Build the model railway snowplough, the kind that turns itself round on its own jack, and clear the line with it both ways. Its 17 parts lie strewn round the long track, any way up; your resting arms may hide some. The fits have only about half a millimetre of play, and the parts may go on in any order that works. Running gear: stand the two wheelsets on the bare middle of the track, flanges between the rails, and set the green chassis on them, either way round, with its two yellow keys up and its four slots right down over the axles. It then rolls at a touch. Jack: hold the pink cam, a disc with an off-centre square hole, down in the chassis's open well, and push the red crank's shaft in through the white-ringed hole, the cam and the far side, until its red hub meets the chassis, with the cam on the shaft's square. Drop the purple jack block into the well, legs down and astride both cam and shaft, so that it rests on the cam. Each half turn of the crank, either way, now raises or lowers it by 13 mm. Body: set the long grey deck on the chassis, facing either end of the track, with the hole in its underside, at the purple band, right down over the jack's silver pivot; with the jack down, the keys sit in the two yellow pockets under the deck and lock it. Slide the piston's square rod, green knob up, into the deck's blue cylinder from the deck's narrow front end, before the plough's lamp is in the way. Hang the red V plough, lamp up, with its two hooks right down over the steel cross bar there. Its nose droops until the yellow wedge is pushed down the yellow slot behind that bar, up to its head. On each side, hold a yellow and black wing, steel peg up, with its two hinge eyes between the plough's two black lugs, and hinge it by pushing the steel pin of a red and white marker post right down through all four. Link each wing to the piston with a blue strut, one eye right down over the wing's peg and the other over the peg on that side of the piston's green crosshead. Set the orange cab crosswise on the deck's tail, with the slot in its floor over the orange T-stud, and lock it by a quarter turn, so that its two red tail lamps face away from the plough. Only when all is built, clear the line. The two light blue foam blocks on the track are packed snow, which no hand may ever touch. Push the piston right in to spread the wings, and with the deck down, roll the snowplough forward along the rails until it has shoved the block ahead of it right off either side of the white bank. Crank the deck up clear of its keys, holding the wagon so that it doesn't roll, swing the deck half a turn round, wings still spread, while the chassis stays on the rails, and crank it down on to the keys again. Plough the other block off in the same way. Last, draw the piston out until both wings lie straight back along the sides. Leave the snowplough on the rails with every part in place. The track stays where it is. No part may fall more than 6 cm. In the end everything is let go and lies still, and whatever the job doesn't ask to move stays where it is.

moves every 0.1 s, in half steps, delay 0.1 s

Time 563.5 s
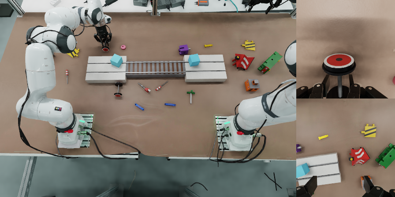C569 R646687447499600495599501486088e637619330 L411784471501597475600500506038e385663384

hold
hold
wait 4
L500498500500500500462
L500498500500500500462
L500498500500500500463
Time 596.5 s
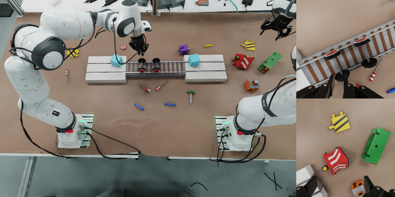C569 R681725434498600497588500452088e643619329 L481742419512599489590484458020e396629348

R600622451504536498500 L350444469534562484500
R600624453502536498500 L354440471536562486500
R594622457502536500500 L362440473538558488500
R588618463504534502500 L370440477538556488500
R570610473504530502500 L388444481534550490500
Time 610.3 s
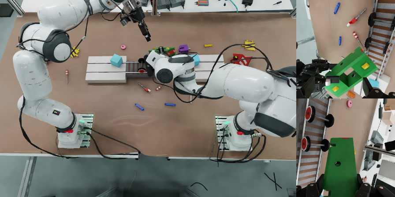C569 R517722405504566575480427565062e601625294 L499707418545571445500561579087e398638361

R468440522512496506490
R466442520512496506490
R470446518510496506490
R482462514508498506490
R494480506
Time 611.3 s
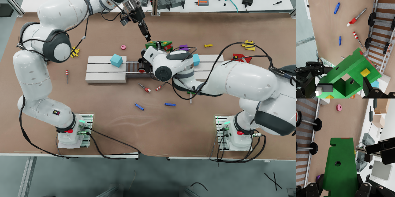C569 R512713408500561579480423560062e601625295 L499707418545571445500562579087e398638361

R504506496
hold
hold
hold
hold
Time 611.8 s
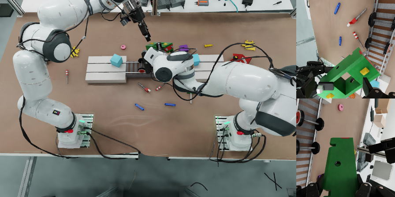C569 R513714408501562579480423560062e602625295 L499707418544570445500562579087e398639362

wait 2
L508502504504520488500
L518504510510538474500
L530508518516558458500
L540514528518570448500
L544516534519570446500
L544516538517566446500
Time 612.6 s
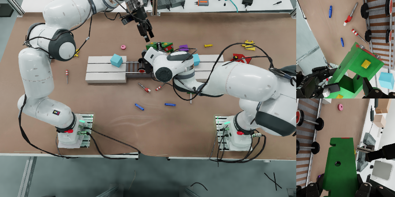C569 R513714408501562579480423560062e602625295 L502707417541567438532554578087e400645367

L538512538512554452500
L534510534512542460500
L530508528510532468500
L528506520510526472500
L522502514510518480500
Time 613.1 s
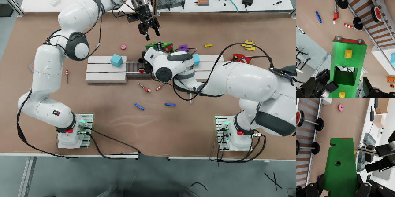C569 R513714408500562579480423560062e602625295 L506709422537560429565538566087e407664378

L518502512508512488500
L512502508508508492500e520538504
L510502506508506494500e516524500
L510502504506504496500
L508502502506504496500
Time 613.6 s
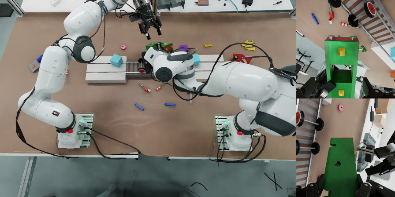C569 R513714408500562579480423560062e602625295 L507709423537559428571533563087e410673380

L506504502e506506498
L504506502
L502506502
L500504502
hold
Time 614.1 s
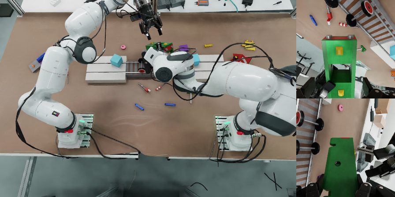C569 R513714408500562579480423560062e602625295 L508709423537560428572530562087e411674380

hold
L504510492
L510518482500498502500
L512522474
L508518466
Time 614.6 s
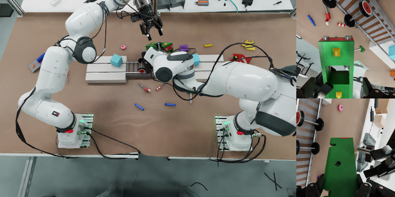C569 R513714408500562579480423560062e602625295 L510711423537560429572529563087e411674380

L502506470
L496496476
L490490484
L490490490
L488492492
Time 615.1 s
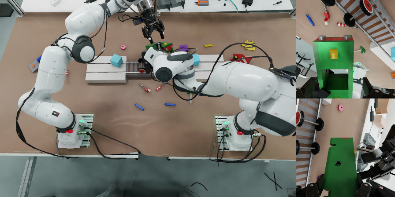C569 R513714408500562579480423560062e602625295 L511714420536560429572530562087e411670378

L490492492
L490496490
L492500486
L496508484494500502500
L502512484494500502500
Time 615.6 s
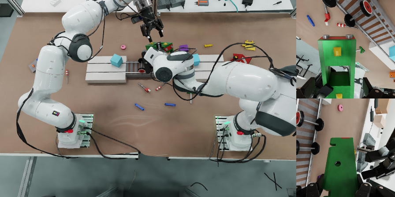C569 R513714408500562579480423560062e602625295 L510711421537561430572529564087e409666378

L504512490
L504508496
hold
L504498504
L504496504
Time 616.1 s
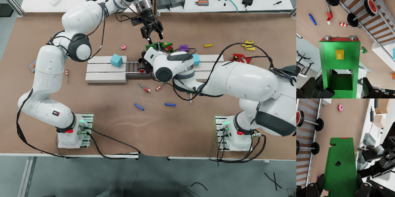C569 R513714408500562579480423560062e602625295 L510713418536560429571531563087e409665377

L504496504
L504498504
L502498504
hold
hold
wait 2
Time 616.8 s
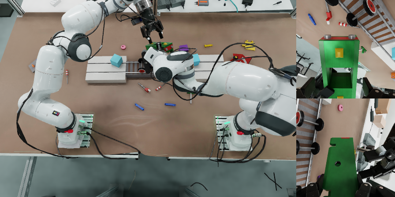C569 R513714408500562579480423560062e602625295 L510712419537560429571531563087e409665377

L502504500
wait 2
L504504494
L504506488
L504506488
L504508486
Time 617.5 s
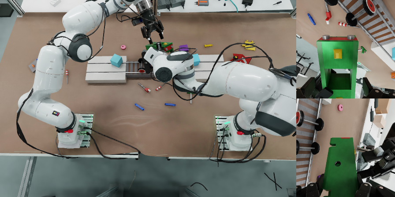C569 R513714408500561579480423560062e602625295 L511713419537560429571531563087e409666378

L504512486
L504510486
L504512486
L504512484
L504508484
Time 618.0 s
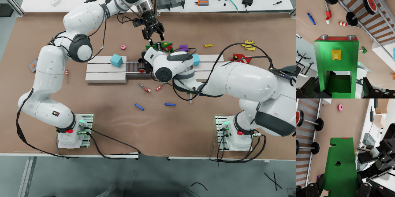C569 R513714408500561579480423560062e601625295 L512715417536560428572532562087e410666377

L504508482
L502506480
L500502482
L500502480
L500502478
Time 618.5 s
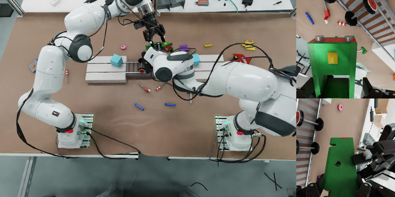C569 R513714408500561579480423560062e601625295 L513718416536559428571532562087e410666377

L498500478
L496498480
L494496484
L494494488
L494494490
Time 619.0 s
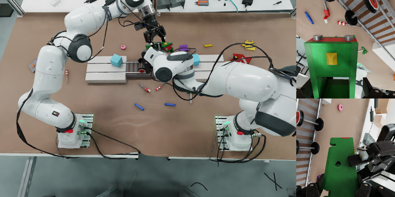C569 R513714408500561579480423560062e601625295 L514718415536560428571531562087e410664376

L492496488
L488502486
L488512484
L492516486
L498516490
